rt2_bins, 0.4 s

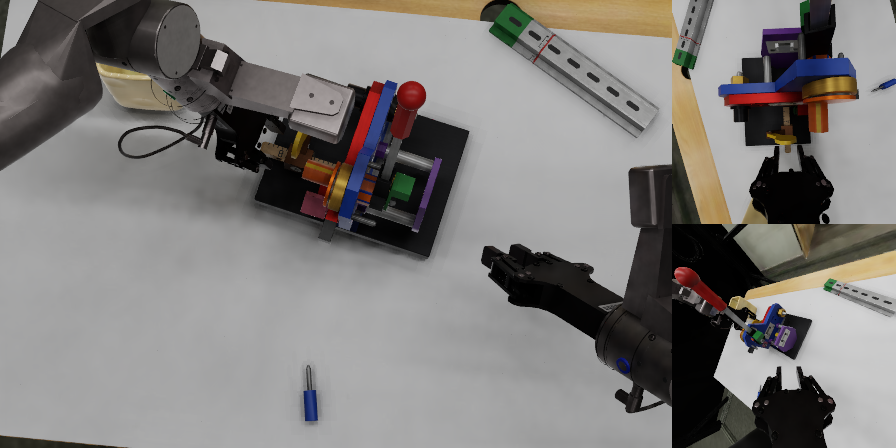R 329 -146 147, 46 59 -66, 25 -80 -54, 26. L 438 93 62, -8 -34 -94, -97 23 0, 32. Camera 149 -7 1087, 20 2 -98, 10 -99 0

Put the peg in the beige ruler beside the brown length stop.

0 104 155 118 123 142 124 183 128 134 140 118 131 154 134
